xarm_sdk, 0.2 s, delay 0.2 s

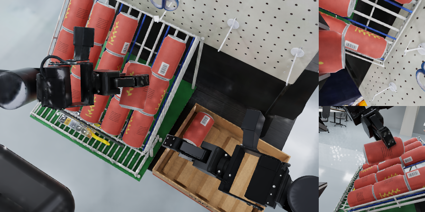R 356 -89 372, 1 90 -43, 21 -42 -88, 77. L 468 82 350, 71 -46 -53, -3 -77 63, 64. Camera 140 -177 1111, 35 21 -91, 51 -86 0
right.set_servo_cartesian([356.1, -88.6, 371.9, -115.7, -11.1, 5.0])
right.set_gripper_position(612)
left.set_servo_cartesian([468.0, 82.3, 350.5, 130.0, -34.3, 31.8])
left.set_gripper_position(511)

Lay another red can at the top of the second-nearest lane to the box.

right.set_servo_cartesian([346.7, -127.3, 383.1, -116.4, -10.8, 5.0])
right.set_gripper_position(621)
left.set_servo_cartesian([525.9, 122.8, 382.2, 160.6, -52.8, 14.8])
left.set_gripper_position(186)
